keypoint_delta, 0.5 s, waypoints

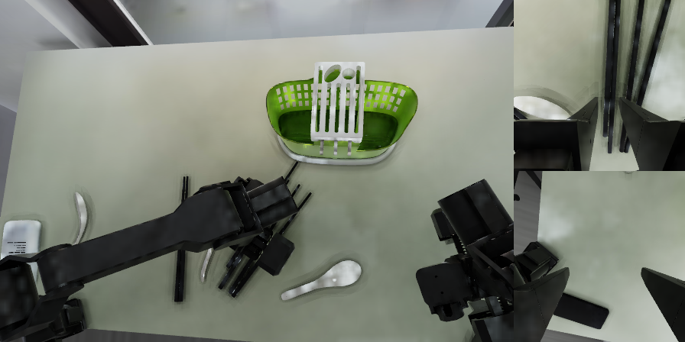R 203 668 -8, 1 100 -1, -25 1 97, 86. L -141 746 56, -2 100 -1, 83 1 -55, 25. Camera 775, -16 96 23, 99 16 0

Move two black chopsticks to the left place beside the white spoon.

R500500500500500500500501500 L501517499496499503503499498
